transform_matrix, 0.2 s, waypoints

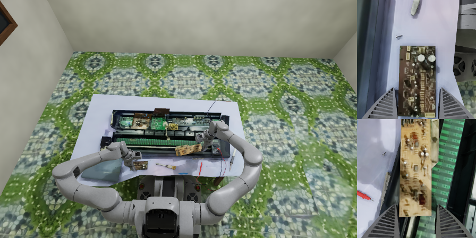R 531 -242 68, 2 19 -98, 97 24 7, 69. L 384 258 20, 1 -14 -99, -100 -8 0, 77. Camera -102 -48 1416, 55 -1 -84, 2 -100 2
right matrix: -0.251 0.968 0.024 0.531 0.951 0.242 0.193 -0.242 0.181 0.071 -0.981 0.068; gripper: 0.069
left matrix: 0.081 -0.997 0.010 0.384 -0.987 -0.081 -0.137 0.258 0.137 0.001 -0.991 0.020; gripper: 0.077

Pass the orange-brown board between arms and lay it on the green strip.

right matrix: -0.251 0.968 0.022 0.529 0.951 0.242 0.192 -0.241 0.181 0.069 -0.981 0.067; gripper: 0.058
left matrix: 0.081 -0.997 0.010 0.384 -0.987 -0.081 -0.137 0.258 0.138 0.001 -0.991 0.020; gripper: 0.079
